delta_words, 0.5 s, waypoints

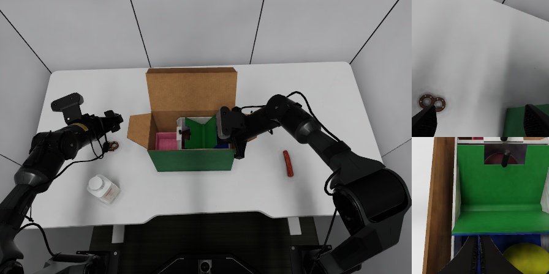R 42 712 322, -61 79 2, -1 -3 100, 0. L -276 671 356, 9 77 64, 94 -28 21, 73. Camera 880, 0 91 42, 100 0 0

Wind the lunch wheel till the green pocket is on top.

R left 3 up 3 near 3 tipaway 0 L left 20 down 57 away 6 tipnear 4 cw 5 tipleft 7 open 2
